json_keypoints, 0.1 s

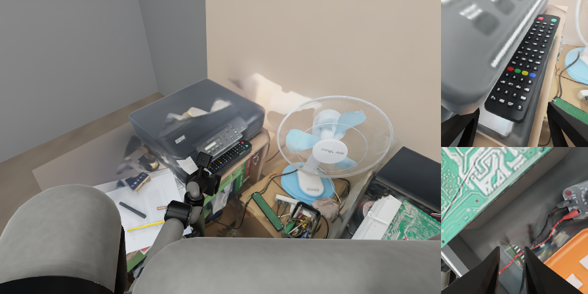R 129 -565 148, 50 4 -87, 10 -100 1, 24. L 529 83 136, 84 -37 -40, -41 -91 -1, 65. Base. Camera 58 59 769, 68 -1 -73, 1 -100 2
{"right": {"points": [69.5, -569.7, 251.5, 127.3, -543.1, 147.4, 131.5, -586.5, 147.8]}, "left": {"points": [428.5, 128.0, 183.1, 511.5, 44.1, 135.1, 546.7, 121.9, 136.0]}, "base": [0.0, 0.0, 0.000]}

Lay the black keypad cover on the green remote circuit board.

{"right": {"points": [69.7, -569.7, 251.6, 127.3, -543.0, 147.4, 131.5, -586.7, 147.8]}, "left": {"points": [428.5, 128.7, 182.9, 511.5, 44.2, 135.8, 547.2, 122.6, 136.9]}}
